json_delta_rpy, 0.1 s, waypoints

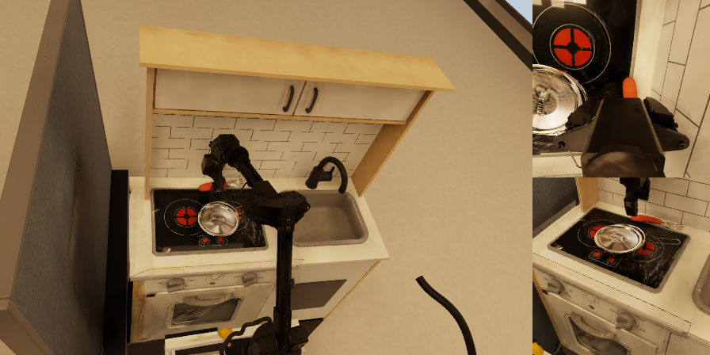R 429 58 65, 12 4 -99, 99 6 12, 56. Camera -193 255 847, 59 -32 -74, -22 -95 24

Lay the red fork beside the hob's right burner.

{"arm": {"position": {"x": 4.7, "y": -6.0, "z": -15.6}, "rotation": {"roll": -0.7, "pitch": 0.5, "yaw": 0.2}}}
